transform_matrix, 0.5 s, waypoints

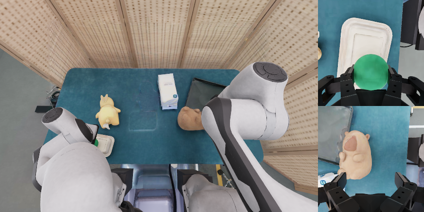R 326 -254 300, -3 0 -100, -100 2 3, 85. L 224 352 105, -20 0 -98, -98 -1 20, 49. Camera 156 -14 857, 37 -1 -93, 2 -100 1
right matrix: -0.025 -0.999 -0.030 0.326 -1.000 0.024 0.001 -0.254 0.000 0.030 -1.000 0.300; gripper: 0.085
left matrix: 0.005 -0.980 -0.197 0.224 -1.000 -0.006 0.000 0.352 -0.001 0.197 -0.980 0.105; gripper: 0.049

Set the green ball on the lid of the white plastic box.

left matrix: 0.007 -0.980 -0.197 0.226 -1.000 -0.007 -0.002 0.349 0.000 0.197 -0.980 0.092; gripper: 0.009
